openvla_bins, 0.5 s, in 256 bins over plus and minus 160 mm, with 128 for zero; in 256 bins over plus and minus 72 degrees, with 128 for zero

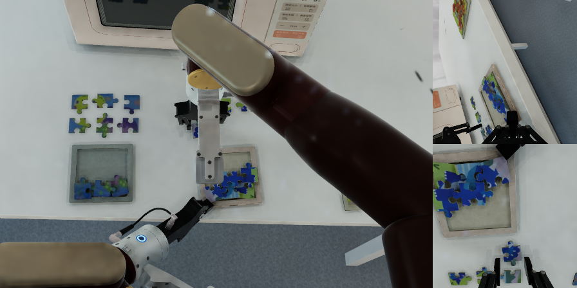R -29 -38 942, -7 32 94, -100 3 -9, 36. L -15 107 900, 55 -29 78, -44 69 57, 0. Camera 892, 8 -36 -93

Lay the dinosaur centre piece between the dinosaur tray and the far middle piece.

156 172 107 120 171 212 125 128 128 128 128 128 128 0
